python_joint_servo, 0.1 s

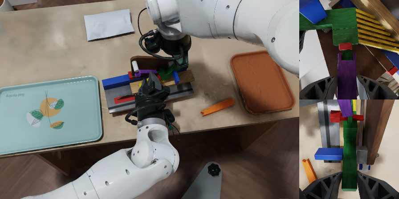R joints 15 -83 -46 -58 43 31 66, 523 -110 150, 1 -17 -99, 99 11 -1, 18. L joints 65 -68 -17 -96 113 46 -50, 489 -5 137, 99 -6 -15, -8 64 -76, 24. Camera 87 43 824, 43 -6 -90, -14 -99 0
right.servo_j([0.257, -1.450, -0.796, -1.009, 0.743, 0.536, 1.150])
right.gripper.move(0.018)
left.servo_j([1.128, -1.180, -0.291, -1.673, 1.968, 0.809, -0.876])
left.gripper.move(0.024)

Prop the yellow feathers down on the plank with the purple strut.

right.gripper.move(0.000)
left.servo_j([1.154, -1.169, -0.339, -1.695, 1.936, 0.747, -0.838])
left.gripper.move(0.000)
